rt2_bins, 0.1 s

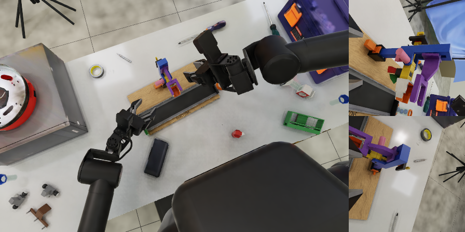R 401 -111 249, 55 32 -77, 44 -90 -6, 45. L 371 82 128, 56 -72 -41, -78 -62 1, 59. Camera 158 49 893, 18 -7 -98, -36 -93 0

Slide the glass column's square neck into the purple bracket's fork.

0 124 109 124 129 123 145 143 128 128 128 128 128 128 111
